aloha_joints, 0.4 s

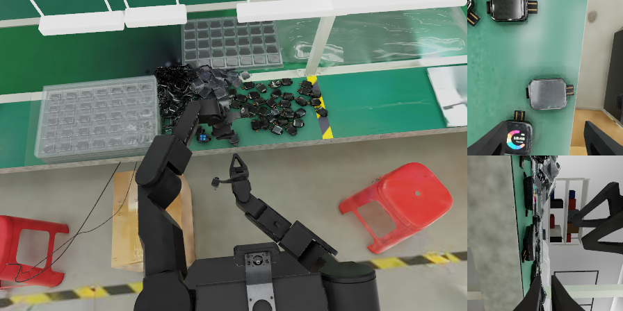R joints -17 4 47 -78 74 -4 40, 500 9 26, 100 8 0, 0 -2 100, 8. L joints 71 -7 -67 35 54 -60 -62, 588 27 79, 4 -32 -95, -100 -10 -1, 59. Camera 36 41 1165, 38 -2 -92, -9 -100 -2
[1.236, -0.124, -1.166, 0.606, 0.940, -1.038, -1.078, 0.59, -0.288, 0.076, 0.816, -1.362, 1.296, -0.070, 0.692, 0.08]

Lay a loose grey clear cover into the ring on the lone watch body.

done
